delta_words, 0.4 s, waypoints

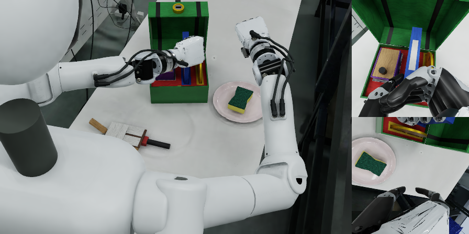R 193 706 857, 4 84 54, -22 -52 83, 20, tips 10 108 190, 8 158 200, -6 116 148, -24 121 145, -43 126 152. L 31 765 883, -8 73 67, 99 -3 15, 21, tips 36 107 187, 39 161 196, 43 120 148, 60 122 142, 74 130 132. Camera 938, 0 77 63, 100 0 0

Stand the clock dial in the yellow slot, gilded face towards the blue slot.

R right 0 tipaway 0 open 5t500501500i500499500 L down 12 near 2 tipaway 0 close 21t500499500i500500500
